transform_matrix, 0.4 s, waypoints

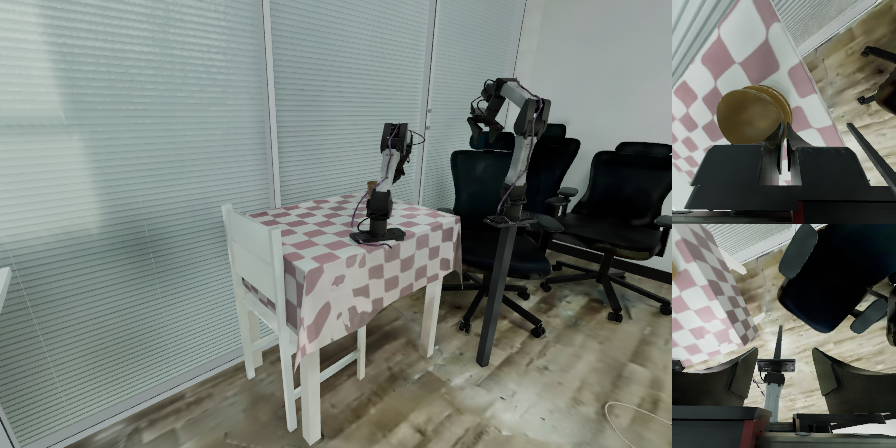R 272 -353 309, 47 0 -88, 1 -100 1, 87. L 442 33 90, 54 12 -83, -19 -95 -26, 4. Camera -967 801 434, 89 -31 -33, -32 -95 1
right matrix: 0.884 0.008 0.467 0.272 0.011 -1.000 -0.003 -0.353 0.467 0.007 -0.884 0.309; gripper: 0.087
left matrix: 0.821 -0.191 0.538 0.442 -0.297 -0.947 0.117 0.033 0.487 -0.256 -0.835 0.090; gripper: 0.004

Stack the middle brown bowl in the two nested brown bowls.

right matrix: 0.884 0.008 0.467 0.272 0.010 -1.000 -0.003 -0.353 0.467 0.007 -0.884 0.309
left matrix: 0.812 -0.186 0.552 0.445 -0.291 -0.950 0.108 0.030 0.505 -0.249 -0.827 0.085; gripper: 0.000
